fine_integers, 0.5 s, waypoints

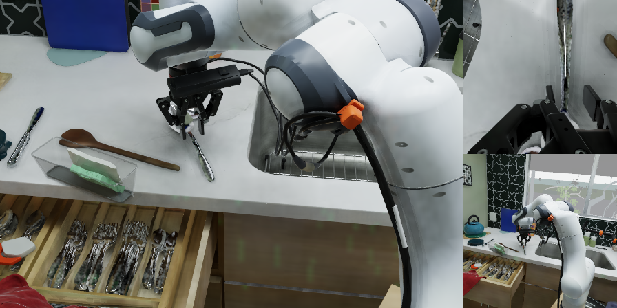R 609 -235 298, -2 0 -100, 58 82 -1, 37. Camera -19 553 1002, 44 -66 -61, -83 -56 0
60917,-23519,29786,-9457,-29730,112,3745

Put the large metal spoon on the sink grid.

61070,-23670,26963,-9201,-29991,84,3373
